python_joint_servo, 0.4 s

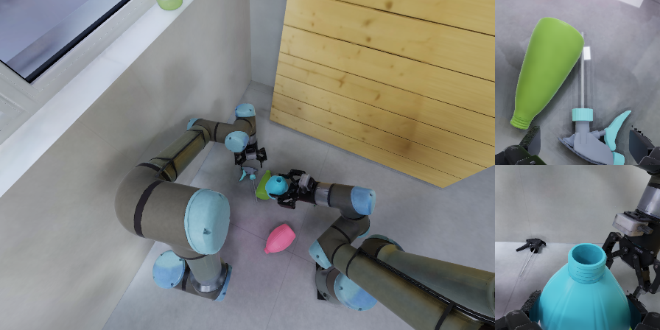R joints -45 -74 -153 11 111 -194, 318 -40 225, 29 79 -55, 94 -34 1, 81. L joints -98 -110 -104 -75 82 -20, 453 69 73, -33 -8 -94, -24 97 0, 87. Camera 59 15 965, 41 7 -91, 9 -99 -4
right.servo_j([-0.782, -1.291, -2.669, 0.183, 1.934, -3.383])
right.gripper.move(0.081)
left.servo_j([-1.716, -1.912, -1.808, -1.317, 1.435, -0.357])
left.gripper.move(0.087)

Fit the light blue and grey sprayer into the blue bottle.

right.gripper.move(0.042)
left.servo_j([-1.721, -1.921, -1.841, -1.274, 1.432, -0.363])
left.gripper.move(0.046)
